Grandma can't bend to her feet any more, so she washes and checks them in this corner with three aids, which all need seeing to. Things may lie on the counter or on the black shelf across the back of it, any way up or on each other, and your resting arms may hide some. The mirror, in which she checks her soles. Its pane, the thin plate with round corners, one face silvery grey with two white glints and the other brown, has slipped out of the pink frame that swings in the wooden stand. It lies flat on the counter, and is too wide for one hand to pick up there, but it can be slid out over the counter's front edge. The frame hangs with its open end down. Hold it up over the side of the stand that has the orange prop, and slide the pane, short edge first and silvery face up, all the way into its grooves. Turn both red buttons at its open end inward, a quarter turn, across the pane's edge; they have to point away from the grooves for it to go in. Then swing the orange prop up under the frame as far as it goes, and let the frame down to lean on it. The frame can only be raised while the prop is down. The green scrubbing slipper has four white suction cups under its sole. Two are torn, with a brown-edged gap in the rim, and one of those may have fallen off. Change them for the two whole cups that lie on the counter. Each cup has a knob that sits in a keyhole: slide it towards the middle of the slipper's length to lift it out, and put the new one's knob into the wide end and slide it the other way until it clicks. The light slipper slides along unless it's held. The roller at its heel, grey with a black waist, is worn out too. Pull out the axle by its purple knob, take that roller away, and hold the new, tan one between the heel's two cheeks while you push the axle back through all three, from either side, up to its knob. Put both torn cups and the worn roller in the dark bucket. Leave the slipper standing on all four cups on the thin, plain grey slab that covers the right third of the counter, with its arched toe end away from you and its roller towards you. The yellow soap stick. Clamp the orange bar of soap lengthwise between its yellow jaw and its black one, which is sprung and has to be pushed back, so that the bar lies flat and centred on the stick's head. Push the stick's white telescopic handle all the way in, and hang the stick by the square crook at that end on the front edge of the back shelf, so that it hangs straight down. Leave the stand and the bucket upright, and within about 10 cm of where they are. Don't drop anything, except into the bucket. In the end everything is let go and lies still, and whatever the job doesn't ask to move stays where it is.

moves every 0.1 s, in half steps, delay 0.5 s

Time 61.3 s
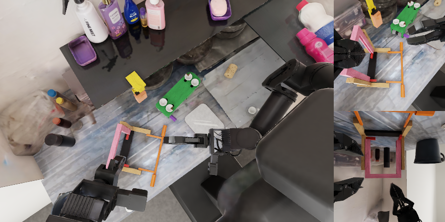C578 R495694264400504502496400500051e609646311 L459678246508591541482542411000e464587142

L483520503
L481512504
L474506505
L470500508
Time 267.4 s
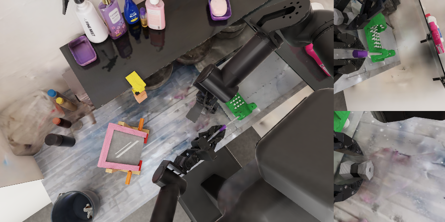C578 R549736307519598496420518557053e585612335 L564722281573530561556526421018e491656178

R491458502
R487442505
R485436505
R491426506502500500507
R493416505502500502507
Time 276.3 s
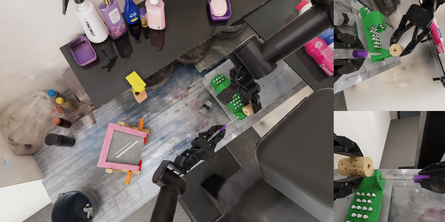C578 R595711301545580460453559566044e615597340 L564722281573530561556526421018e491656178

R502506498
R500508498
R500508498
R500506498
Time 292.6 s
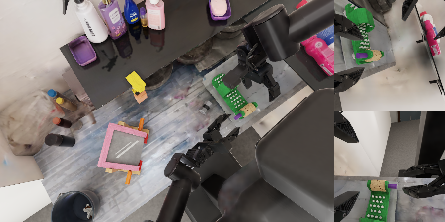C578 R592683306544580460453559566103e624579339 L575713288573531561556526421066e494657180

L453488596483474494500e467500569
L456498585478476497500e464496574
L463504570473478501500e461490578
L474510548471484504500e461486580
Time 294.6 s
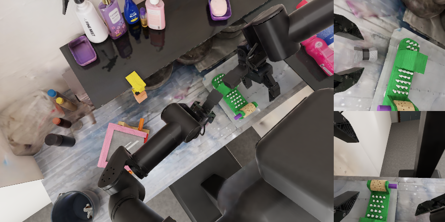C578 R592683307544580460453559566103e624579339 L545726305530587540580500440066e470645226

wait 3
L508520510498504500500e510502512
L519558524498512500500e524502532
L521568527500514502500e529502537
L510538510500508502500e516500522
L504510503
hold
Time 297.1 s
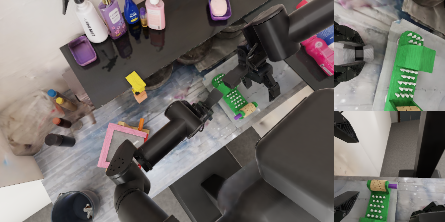C578 R592683307544580460453559566103e624579339 L548736308533587537576500435040e474645231

L476422477507504495490
L456422448510508490490
L436432425508508489490
L436432425508508489490
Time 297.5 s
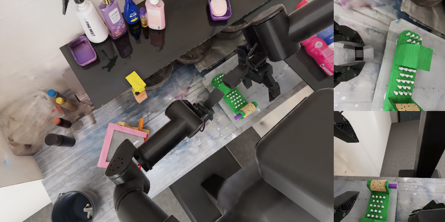C578 R592683307544580460453559566103e624579339 L549733308533587537576499435040e473644231

L436432425508508491490
L436432425508508491490
L438430426510508490490
L436432425510506492490
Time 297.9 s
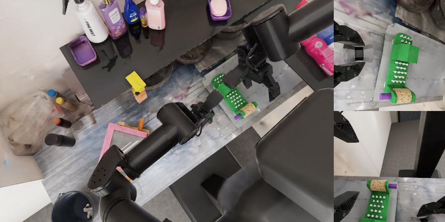C578 R592683307544580460453559566103e624579339 L545718301539583539573498432040e463639223

L437432421508506491490
L438432424506506491490
L436434423506506491490
L436432425508506491490
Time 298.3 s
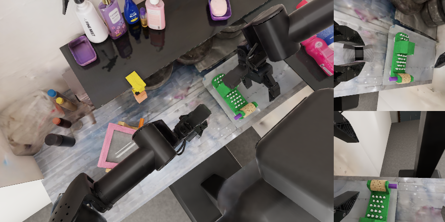C578 R592683307544580460453559566103e624579339 L534704287549577541568497426040e448627204

L436434423508506491490
L436436425508506491490
L436436423506504491490
L434438425506504491490
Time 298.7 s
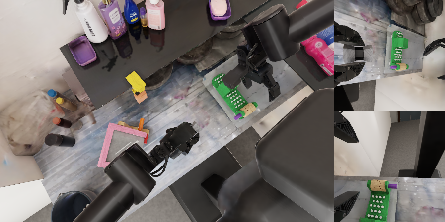C578 R592683307544580460453559566103e624579339 L524689272558570543562496422040e443609181

L436438425506504491490
L436440425506504493490
L458466455
L479494485
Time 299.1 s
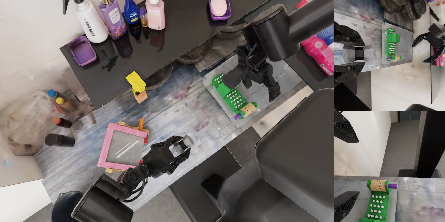C578 R592683307544580460453559566103e624579339 L514674258567561543556497417040e448590160

hold
hold
hold
hold
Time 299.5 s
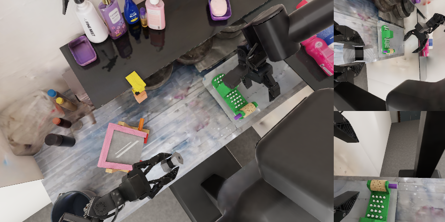C578 R592683307544580460453559566103e624579339 L504661244573554542551498414040e458576149

hold
L479518494497500505490e500500502
L420568471488500526490e498500502
L338624435475500550490e497498504
L264646398464496566490e495496505
L212634362458494575490e495496505
L317572409472496545490e497498504
L317544398471492543490e497498504
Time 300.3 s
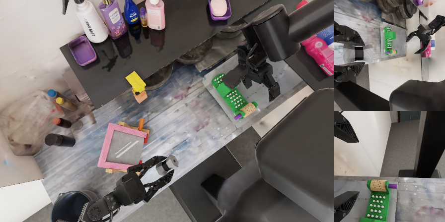C578 R592683307544580460453559566103e624579339 L498664241570558541552498415040e459574148

L275534363462494555490e495498505
L264516349462490555490e497496504
L355496402477494534490e497498504
L442496457489496514490e498498502
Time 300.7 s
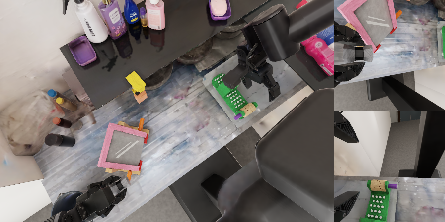C578 R592683307544580460453559566103e624579339 L454690220536590524553501415040e458574149

L488498491
hold
hold
hold
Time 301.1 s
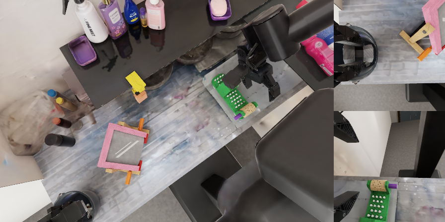C578 R592683307544580460453559566103e624579339 L414695196503600503557500418039e458573149

L500500500500500500531
L500500500500500500531
L500500500500500500528
L500500500500500500513
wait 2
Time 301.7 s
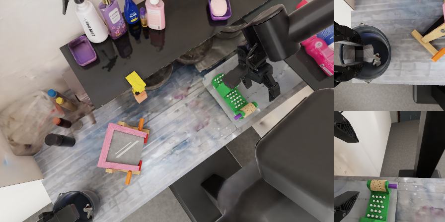C578 R592683307544580460453559566103e624579339 L410694192500600500557500418040e458573150

hold
hold
L500460500
L500420500
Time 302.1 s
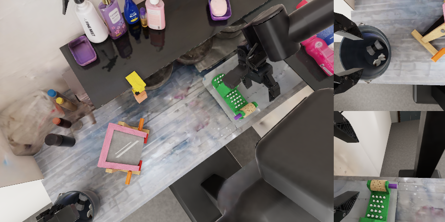C578 R592683307544580460453559566103e624579339 L410694192500600500557500418068e458573150

L493438503
L493478503
hold
hold
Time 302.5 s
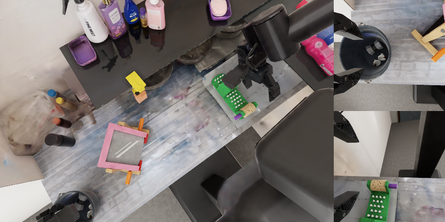C578 R592683307544580460453559566103e624579339 L410693192500600499557499418069e458573149

hold
hold
hold
hold
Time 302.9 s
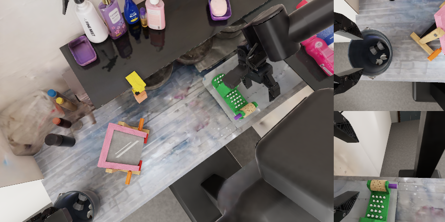C578 R592683307544580460453559566103e624579339 L409684192500600500558500418069e461569147

hold
hold
hold
hold
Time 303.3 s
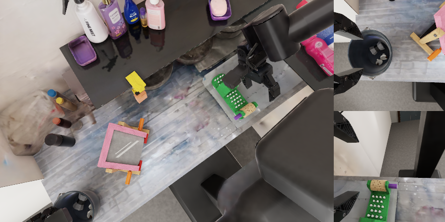C578 R592683307544580460453559566103e624579339 L409684192500600500558500418069e461569147

hold
hold
hold
hold
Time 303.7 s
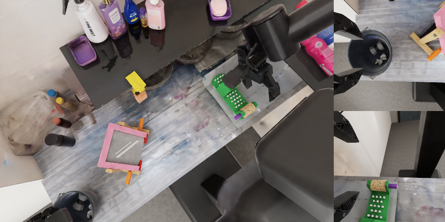C578 R592683307544580460453559566103e624579339 L410684192500600500558500418069e461569147

done
